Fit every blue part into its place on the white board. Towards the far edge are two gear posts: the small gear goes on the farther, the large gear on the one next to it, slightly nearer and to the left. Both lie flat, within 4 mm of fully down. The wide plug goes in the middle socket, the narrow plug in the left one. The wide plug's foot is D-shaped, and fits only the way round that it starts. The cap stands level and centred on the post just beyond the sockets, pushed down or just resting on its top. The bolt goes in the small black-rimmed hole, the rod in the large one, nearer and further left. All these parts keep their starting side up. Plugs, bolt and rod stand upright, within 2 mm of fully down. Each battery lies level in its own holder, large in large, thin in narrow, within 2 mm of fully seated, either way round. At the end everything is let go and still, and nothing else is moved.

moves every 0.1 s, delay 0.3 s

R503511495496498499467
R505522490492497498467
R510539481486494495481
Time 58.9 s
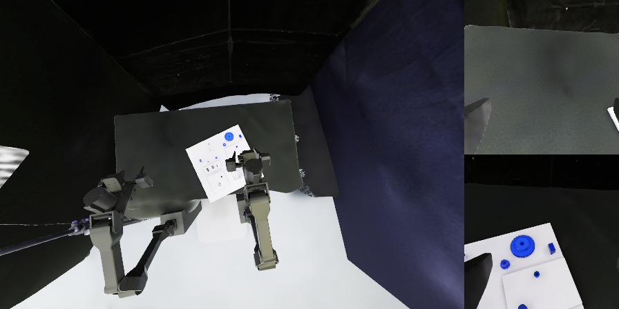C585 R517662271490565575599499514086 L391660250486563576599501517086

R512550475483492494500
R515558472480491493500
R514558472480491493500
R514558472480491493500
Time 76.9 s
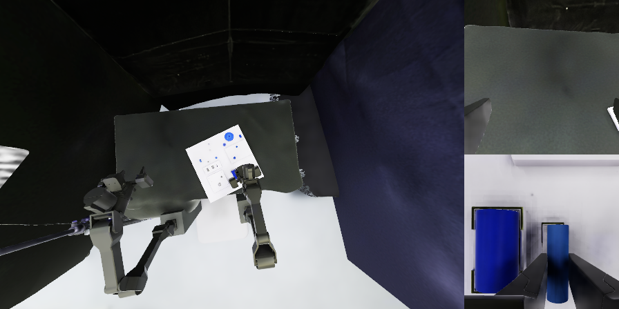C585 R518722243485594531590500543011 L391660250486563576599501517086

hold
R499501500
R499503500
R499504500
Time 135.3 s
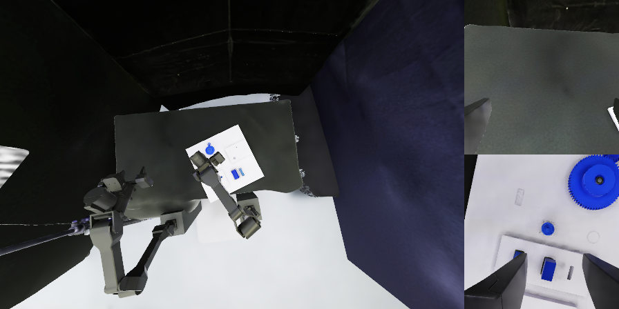C585 R469705255482596523579500562048 L391660250486563576598501517086

R538455473509508506500
R533462476508507505500
R529467481506506505500
R519477487504504503500
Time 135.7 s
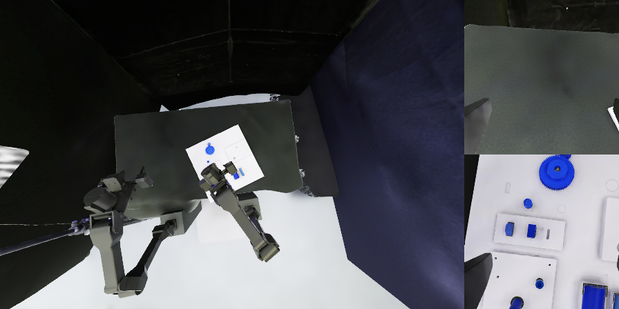C585 R483686246478590538585499553086 L391660250486563576598501517086

R513484491503502502500
R506493496
R503497499
hold
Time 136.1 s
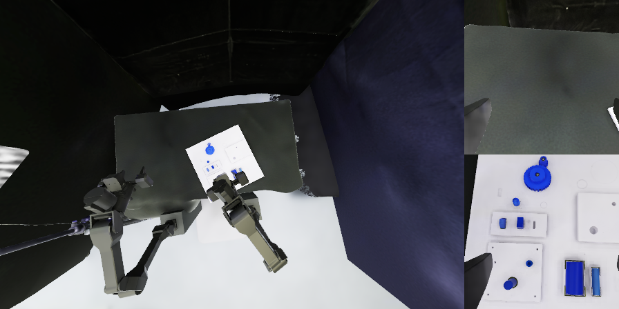C585 R493674239476585547589499546086 L391660250486563576598501517086

hold
hold
hold
hold
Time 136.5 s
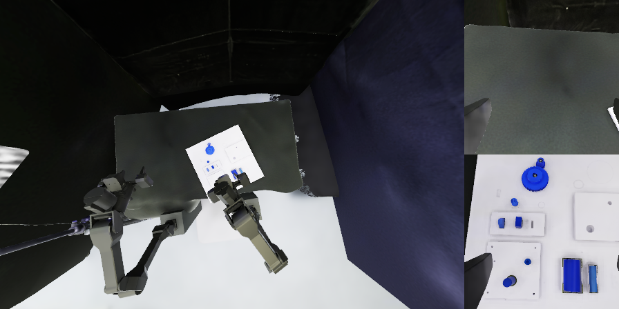C585 R494672238476584548589499545086 L391660250486563576598501517086

hold
hold
hold
hold
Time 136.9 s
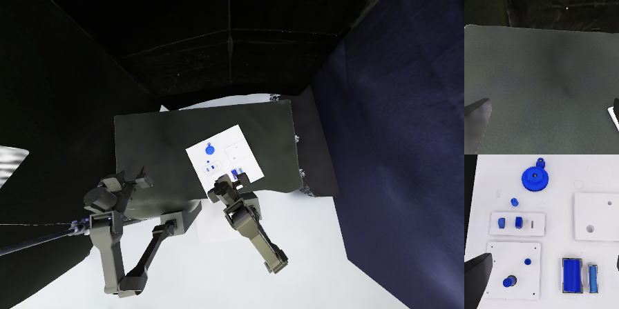C585 R494672238476584548589499545086 L391660250486563576598501517086

hold
hold
hold
hold
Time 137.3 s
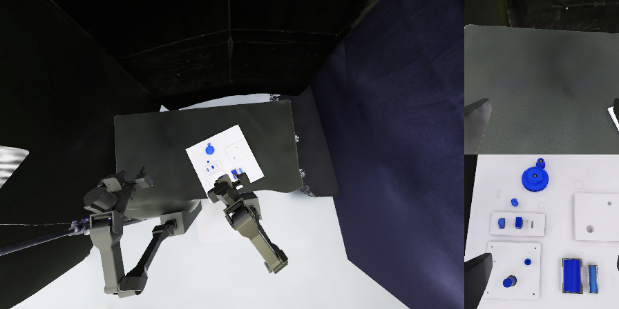C585 R494672238476584548589499545086 L391660250486563576598501517086

hold
hold
hold
hold
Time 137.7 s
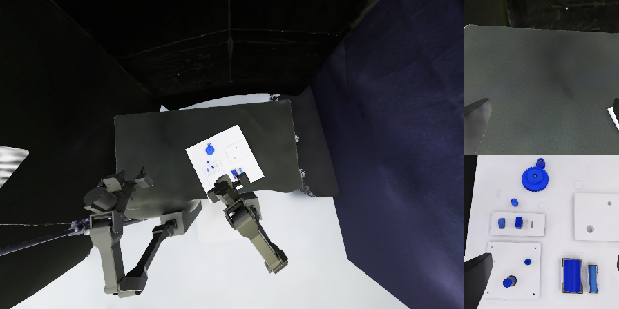C585 R494672238476584548589499545086 L391660250486563576598501517086

done
